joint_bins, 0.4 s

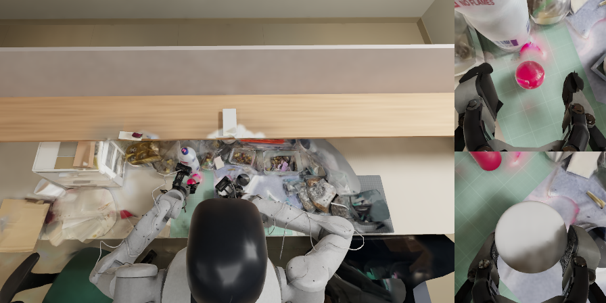R joints -38 -45 6 -112 -36 24 33, 386 -19 82, 50 52 -70, 72 -70 0, 77. L joints 78 -54 -58 -117 59 19 -55, 427 157 112, 64 -24 -73, -35 -94 0, 75. Camera 66 -11 1343, 39 -1 -92, -2 -100 1

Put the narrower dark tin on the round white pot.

126 126 131 129 125 127 132 199 128 128 128 128 128 128 128 158
